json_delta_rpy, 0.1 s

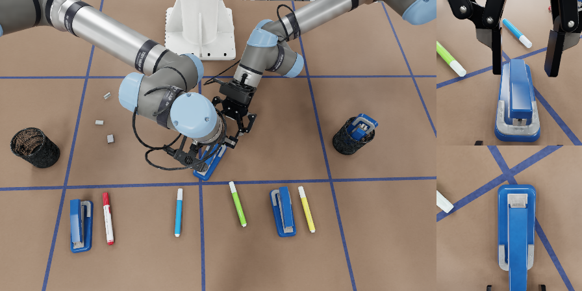R 498 37 99, -31 20 -93, -51 -86 -1, 45. L 452 64 23, 61 -36 -71, -51 -86 0, 80. Camera 852 -10 807, -42 6 -91, 5 100 5

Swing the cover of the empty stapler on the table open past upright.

{"right": {"position": {"x": -0.2, "y": 0.2, "z": 0.3}, "grip": 0.53}, "left": {"position": {"x": 7.3, "y": -4.1, "z": -1.5}}}
